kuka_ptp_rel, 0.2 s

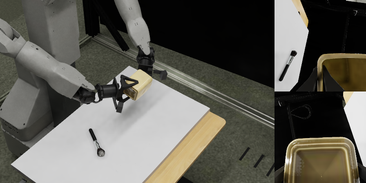R joints 4 -15 25 68 -95 -34 22, 481 -20 213, 58 80 -14, -23 0 -97, 79. L joints 8 23 -44 -56 102 30 37, 485 41 176, 52 -85 -12, 18 -2 98, 8. Torso joints -100. Base. Camera 1333 -1147 1581, -42 57 -70, 80 59 0

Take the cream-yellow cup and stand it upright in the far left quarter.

R: GRIP(73.5)
L: PTP_REL {A1 -0.04, A2 -0.01, A3 -0.03, A4 -0.03, A5 -0.09, A6 -0.21, A7 -0.18}
L: GRIP(0.0)
